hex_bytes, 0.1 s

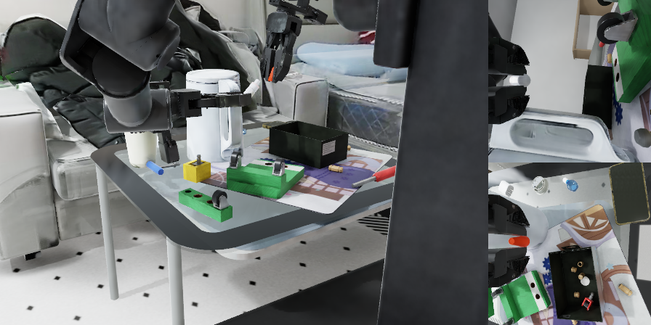R 75 185 1215, -21 97 -14, 57 1 -82, 18. L -2 204 1026, 90 1 44, -44 11 89, 15. Camera 387, 0 33 94, 100 0 0

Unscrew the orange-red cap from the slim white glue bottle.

8497BF86880E8367C6FFF800800800800800800FFF
